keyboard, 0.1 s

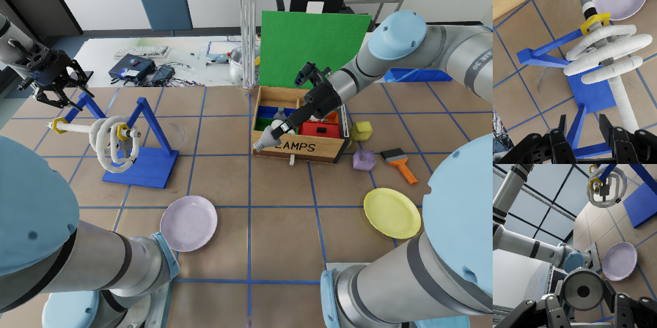R 58 407 355, -82 33 -47, 0 82 57, 55. L -478 405 495, 14 97 18, -47 23 -85, 47. Camera 750, -2 83 55, 100 2 0

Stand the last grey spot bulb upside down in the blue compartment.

R> x40 L> a23 r2 s8 k2 q4 j1 x1
